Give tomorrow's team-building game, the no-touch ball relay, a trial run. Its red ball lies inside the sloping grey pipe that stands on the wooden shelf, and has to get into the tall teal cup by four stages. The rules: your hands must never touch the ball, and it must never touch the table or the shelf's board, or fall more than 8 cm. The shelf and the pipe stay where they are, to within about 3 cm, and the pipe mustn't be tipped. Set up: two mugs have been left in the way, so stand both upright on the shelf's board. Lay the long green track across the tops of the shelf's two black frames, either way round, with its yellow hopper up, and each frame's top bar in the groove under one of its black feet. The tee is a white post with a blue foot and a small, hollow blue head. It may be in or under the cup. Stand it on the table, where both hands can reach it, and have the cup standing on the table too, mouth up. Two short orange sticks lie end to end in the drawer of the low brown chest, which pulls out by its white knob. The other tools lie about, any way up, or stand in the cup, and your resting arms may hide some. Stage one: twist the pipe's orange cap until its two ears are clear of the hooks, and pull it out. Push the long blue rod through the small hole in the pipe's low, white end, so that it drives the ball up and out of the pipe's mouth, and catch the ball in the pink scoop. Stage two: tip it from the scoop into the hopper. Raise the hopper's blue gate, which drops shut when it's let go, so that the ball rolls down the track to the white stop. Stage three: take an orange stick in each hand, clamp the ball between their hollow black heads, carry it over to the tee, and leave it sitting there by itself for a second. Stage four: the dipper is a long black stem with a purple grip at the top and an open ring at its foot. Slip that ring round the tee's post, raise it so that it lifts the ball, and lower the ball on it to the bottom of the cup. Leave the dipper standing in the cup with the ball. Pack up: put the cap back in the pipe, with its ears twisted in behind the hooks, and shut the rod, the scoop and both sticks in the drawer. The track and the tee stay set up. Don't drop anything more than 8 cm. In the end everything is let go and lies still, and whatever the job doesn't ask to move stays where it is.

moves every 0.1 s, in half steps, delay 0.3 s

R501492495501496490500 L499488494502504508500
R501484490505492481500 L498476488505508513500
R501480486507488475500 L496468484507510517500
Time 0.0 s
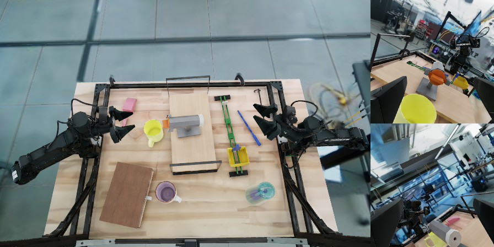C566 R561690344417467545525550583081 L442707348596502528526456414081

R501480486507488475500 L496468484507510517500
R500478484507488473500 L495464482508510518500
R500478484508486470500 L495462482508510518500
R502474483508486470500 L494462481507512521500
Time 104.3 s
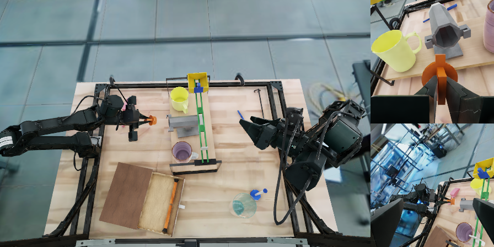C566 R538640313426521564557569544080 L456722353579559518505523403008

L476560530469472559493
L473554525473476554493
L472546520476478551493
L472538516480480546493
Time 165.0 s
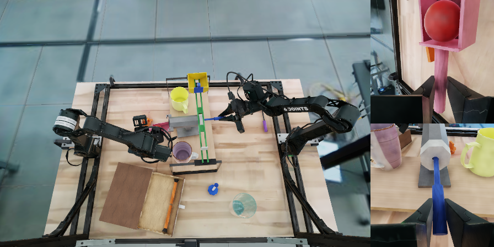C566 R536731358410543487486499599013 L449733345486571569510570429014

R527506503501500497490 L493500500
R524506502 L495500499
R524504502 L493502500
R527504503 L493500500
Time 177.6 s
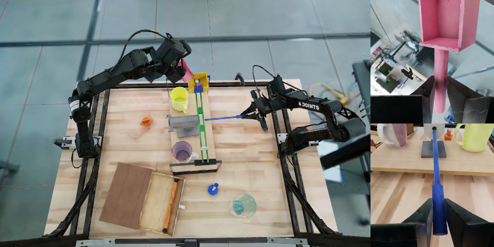C566 R562735361411543487485499599013 L484672399524554580419557485014

L467536381482528501490
L457544377482528501490
L447550383483528503490
L441556393482526505490
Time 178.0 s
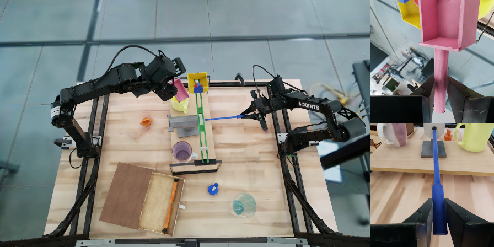C566 R562735361411543487485499599013 L480675379536561570418557493014

L439556406482524505490
L441556421484522504490
L450550436488518502490
L461540456490512503490
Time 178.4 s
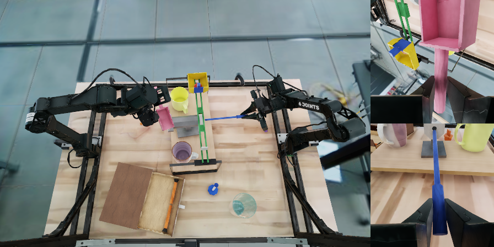C566 R562735361411543487485499599013 L469685356546570554416554501014

L475524473494508501490
L490510490
hold
hold
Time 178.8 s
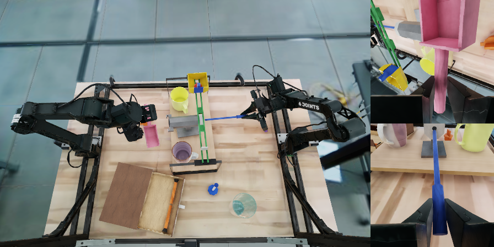C566 R562735361411543487485499599013 L459693345550575543415553506014

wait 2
L510510485498504501490
L536540447491512505490
L564580394484524509490
L572618348478532515490
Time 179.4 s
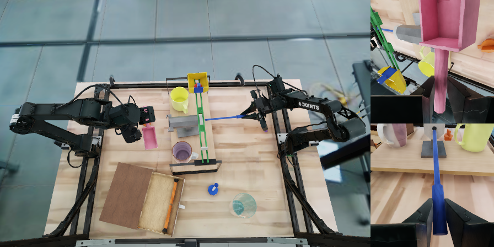C566 R562735361411543487485499599013 L458694344550576542415553507014

L554640317476536518490
L523650307476536523490
L493642322481534523490
L475618360486526520490
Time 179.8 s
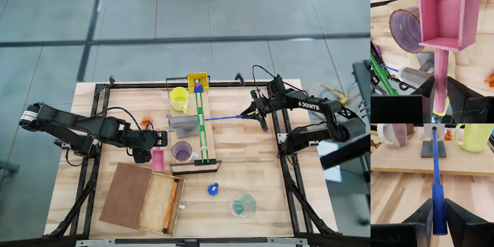C566 R562735361411543487485499599013 L469711321550583525413548516014

L476574414491514512490
L488530467497506506490
L497506495
hold
